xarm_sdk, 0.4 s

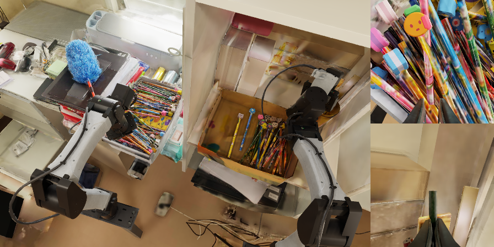R 513 -327 397, 81 -58 10, -58 -79 20, 6. L 252 319 185, 21 11 -97, 68 -73 6, 14. Camera -97 -2 962, 50 13 -86, 28 -96 2
right.set_servo_cartesian([513.2, -326.7, 397.5, 64.0, -77.3, 79.9])
right.set_gripper_position(50)
left.set_servo_cartesian([251.5, 319.1, 184.7, 176.2, -13.0, 43.9])
left.set_gripper_position(123)

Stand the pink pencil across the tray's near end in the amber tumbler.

right.set_servo_cartesian([507.9, -323.3, 378.5, 63.9, -77.0, 81.1])
right.set_gripper_position(0)
left.set_servo_cartesian([255.6, 322.6, 176.1, 177.7, -11.5, 45.5])
left.set_gripper_position(120)
